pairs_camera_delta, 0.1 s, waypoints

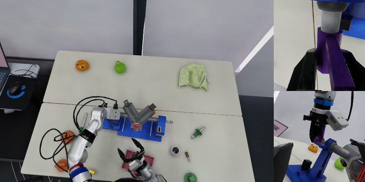R -52 256 949, -62 -79 0, 78 -61 -17, 81. L -166 111 1040, 1 6 100, -11 99 -6, 22. Camera 1109, 0 -47 -88

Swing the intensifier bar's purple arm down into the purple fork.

R: position x=+0 y=+0 z=+1 rotation rx=+0.2 ry=+0.0 rz=+0.0 grip=+1 | L: position x=+22 y=+2 z=-2 rotation rx=+0.0 ry=+1.7 rz=+1.6 grip=-22
